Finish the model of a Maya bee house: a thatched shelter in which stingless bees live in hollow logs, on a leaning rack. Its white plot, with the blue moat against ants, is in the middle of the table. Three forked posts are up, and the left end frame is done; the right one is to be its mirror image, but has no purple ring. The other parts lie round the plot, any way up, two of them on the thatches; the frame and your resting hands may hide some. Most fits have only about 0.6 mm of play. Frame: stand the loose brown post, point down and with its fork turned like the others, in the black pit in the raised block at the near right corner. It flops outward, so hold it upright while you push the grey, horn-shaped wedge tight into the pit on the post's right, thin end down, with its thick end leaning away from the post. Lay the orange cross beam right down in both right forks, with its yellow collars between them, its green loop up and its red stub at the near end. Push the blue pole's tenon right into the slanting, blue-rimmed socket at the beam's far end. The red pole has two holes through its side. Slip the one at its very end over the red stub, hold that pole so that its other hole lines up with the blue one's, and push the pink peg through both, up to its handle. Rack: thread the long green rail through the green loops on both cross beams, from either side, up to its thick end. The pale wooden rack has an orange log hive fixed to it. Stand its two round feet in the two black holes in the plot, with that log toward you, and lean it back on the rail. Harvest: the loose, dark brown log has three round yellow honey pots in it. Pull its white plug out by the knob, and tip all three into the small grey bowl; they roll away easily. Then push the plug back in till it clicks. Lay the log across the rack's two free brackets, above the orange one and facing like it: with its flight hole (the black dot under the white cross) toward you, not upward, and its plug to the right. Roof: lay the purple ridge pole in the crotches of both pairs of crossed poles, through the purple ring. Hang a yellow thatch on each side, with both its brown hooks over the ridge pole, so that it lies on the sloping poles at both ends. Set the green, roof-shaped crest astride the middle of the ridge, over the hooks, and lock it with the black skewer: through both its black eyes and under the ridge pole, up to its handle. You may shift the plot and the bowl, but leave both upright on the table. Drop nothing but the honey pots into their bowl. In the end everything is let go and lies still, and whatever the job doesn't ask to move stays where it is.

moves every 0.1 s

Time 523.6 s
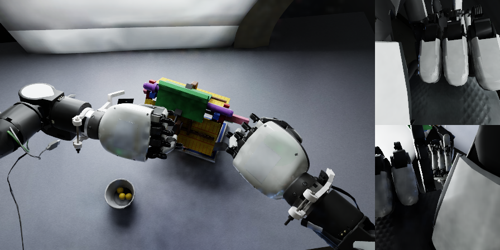C566 R529631297497593538569529434091 L485641308549586484579449468012

L502501507
L502501508
L502501505
L501501502
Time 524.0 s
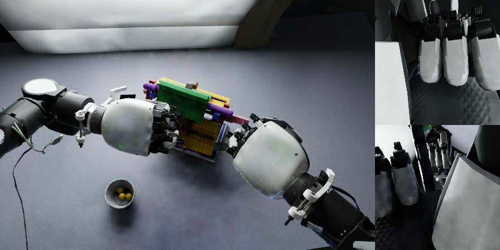C566 R529631297497593538569529434091 L486641310549586484579449468012

hold
hold
L501501504
L502501507
L502501507
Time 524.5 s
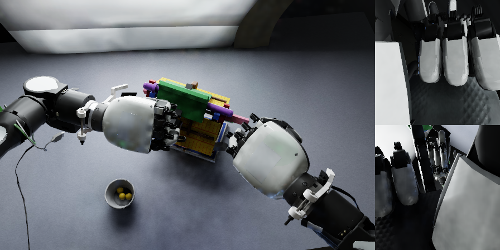C566 R529631297497593538569529434091 L487641311549586484579449467012

L502501507
L502501507
L502501507
L501501505
